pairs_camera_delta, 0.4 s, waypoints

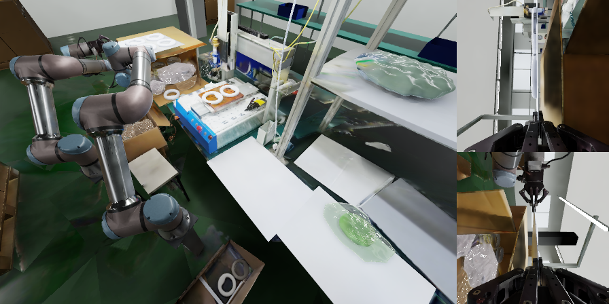R -603 -613 1061, -18 -78 61, 1 -62 -79, 3. L -803 -782 1200, 81 -46 36, 0 62 79, 3. Camera 864, 0 -62 -79

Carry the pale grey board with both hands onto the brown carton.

R: position x=-15 y=-4 z=+25 rotation rx=+0.0 ry=+0.5 rz=+0.7 grip=-3 | L: position x=-4 y=-12 z=+30 rotation rx=+0.1 ry=+0.7 rz=+0.9 grip=-3
